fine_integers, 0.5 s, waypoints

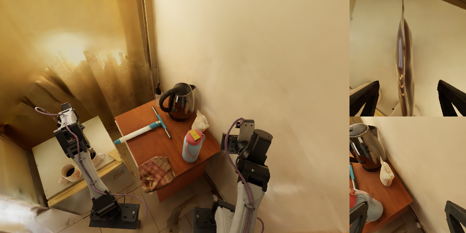R 273 -267 309, 82 3 -57, 2 -100 -2, 90. L 408 600 -60, -9 40 -91, 88 -39 -26, 71. Camera -96 -27 1000, 54 1 -84, 5 -100 2
27311,-26724,30915,-27581,-197,-14413,8960,40772,59998,-5996,-23275,-14361,-1862,7053

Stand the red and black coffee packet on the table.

27312,-26723,30919,-27579,-198,-14415,8960,40352,60995,-7541,-23141,-14218,-1872,6966
